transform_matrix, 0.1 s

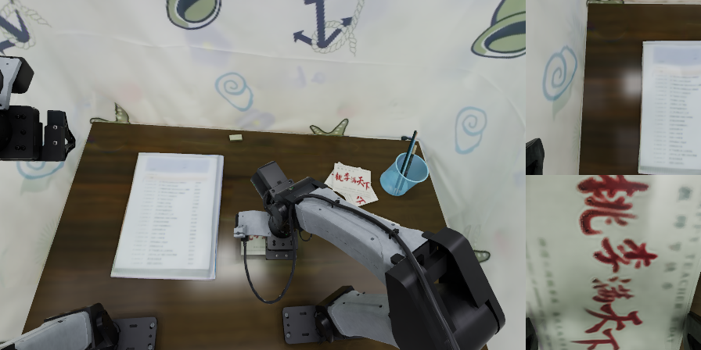R 195 -129 25, 6 0 -100, 100 -4 6, 89. L 269 276 309, 46 1 -89, 0 -100 -2, 98. Camera -3 -5 706, 47 -14 -87, -7 -99 12
right matrix: 0.037 0.998 0.056 0.195 0.999 -0.037 0.005 -0.129 0.007 0.055 -0.998 0.025; gripper: 0.089
left matrix: 0.886 -0.002 0.463 0.269 -0.009 -1.000 0.013 0.276 0.463 -0.016 -0.886 0.309; gripper: 0.098

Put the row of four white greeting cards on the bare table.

right matrix: 0.003 0.998 0.069 0.199 0.999 -0.005 0.035 -0.120 0.035 0.068 -0.997 0.031; gripper: 0.082
